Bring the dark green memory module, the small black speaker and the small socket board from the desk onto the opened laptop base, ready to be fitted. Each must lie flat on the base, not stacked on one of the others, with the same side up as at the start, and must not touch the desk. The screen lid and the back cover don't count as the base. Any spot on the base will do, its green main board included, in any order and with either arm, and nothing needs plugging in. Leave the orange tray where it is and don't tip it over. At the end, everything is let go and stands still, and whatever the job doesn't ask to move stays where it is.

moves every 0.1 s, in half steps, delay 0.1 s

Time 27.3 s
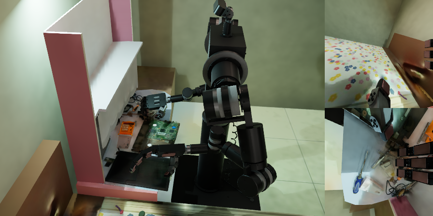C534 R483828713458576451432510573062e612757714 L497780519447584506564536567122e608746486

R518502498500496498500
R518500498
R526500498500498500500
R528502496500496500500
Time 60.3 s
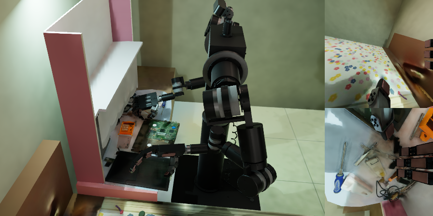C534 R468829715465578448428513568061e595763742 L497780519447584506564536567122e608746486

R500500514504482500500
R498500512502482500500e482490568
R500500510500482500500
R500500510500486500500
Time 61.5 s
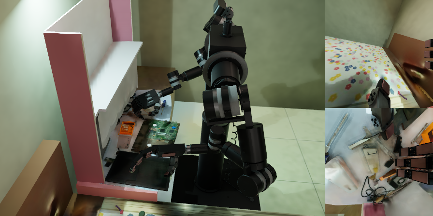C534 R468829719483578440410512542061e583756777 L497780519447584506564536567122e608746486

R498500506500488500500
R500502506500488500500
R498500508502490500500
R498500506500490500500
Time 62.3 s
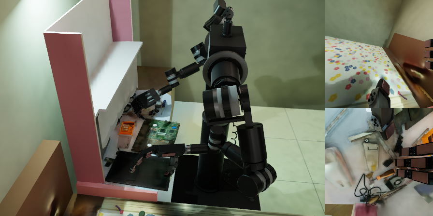C534 R468829721490578438405512530061e577750786 L497780519447584506564536567122e608746486

R500500500514496494500
R498500500530490490500
R494496502528488494500
R494496502520490494500
R504500502510498496500
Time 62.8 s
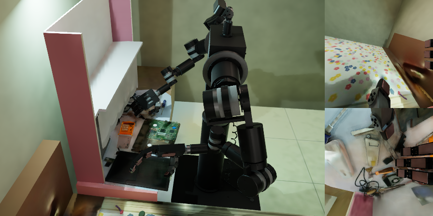C534 R468828721497589454404511526061e566744790 L497780519447584506564536567122e608746486

R504500500
hold
hold
hold
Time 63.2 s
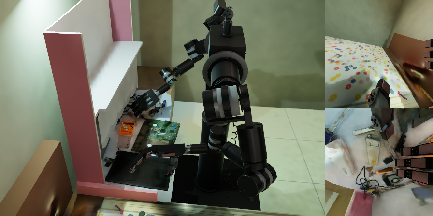C534 R468828721498590456404511526061e565744790 L497780519447584506564536567122e608746486

hold
hold
R506500502496500500490
R512502504492498500490
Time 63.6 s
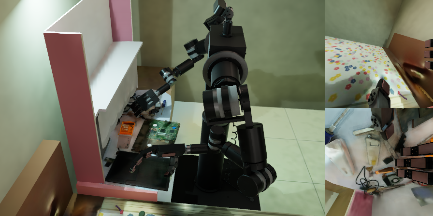C534 R468828721498589455404511526055e566744790 L497780519447584506564536567122e608746486

R514502506492498500505
R512502506492498500500
R512502506492498500500
R512502504494498500500
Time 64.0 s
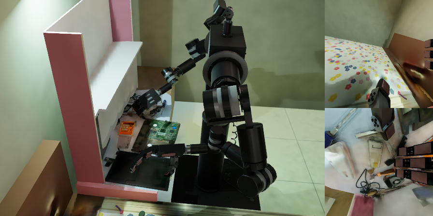C534 R471828722498586449404512525054e569744793 L497780519447584506564536567122e608746486

R512500506494498500508
R512500506492498502508
R518502502
R526502496
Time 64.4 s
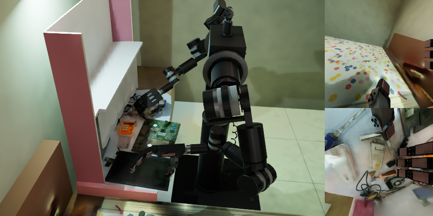C534 R474829723498584445403512523062e572744795 L497780519447584506564536567122e608746486

R522500494
R522500496
R526500496
R520500496
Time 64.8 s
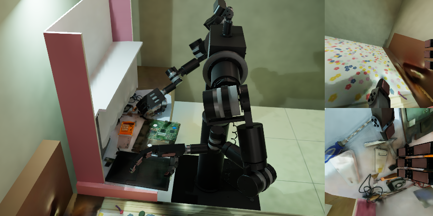C534 R479829722498583445403513523062e577745795 L497780519447584506564536567122e608746486

R520500496
R526500496500498500500
R522500496
R520500496
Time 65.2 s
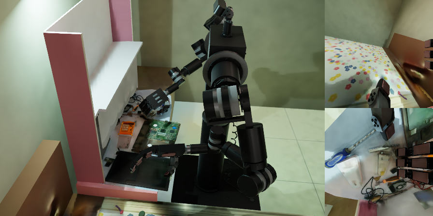C534 R484829721499583445403513522062e582746795 L497780519447584506564536567122e608746486

R524500496
R522500496
R522500496
R524500496
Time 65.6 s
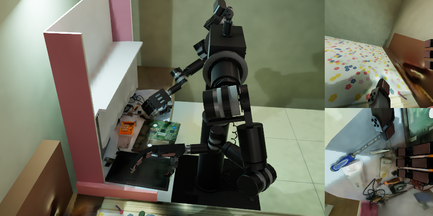C534 R489829720498583445403513522062e586747795 L497780519447584506564536567122e608746486

R522500496
R522500496
R524500496
R522500496
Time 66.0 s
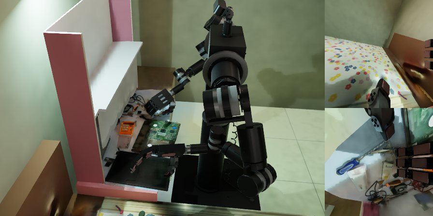C534 R494829719498583445403513522062e591748795 L497780519447584506564536567122e608746486

R522500496
R526500496
R522500498502500500500
R522500498
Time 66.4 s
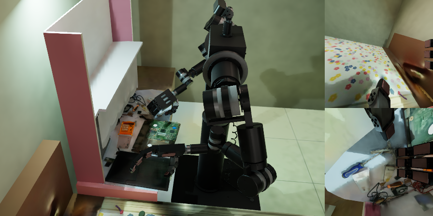C534 R499829718498584445403513522062e596748795 L497780519447584506564536567122e608746486

R524500496
R522500498502502498500
R522500500
R526500498502502500500
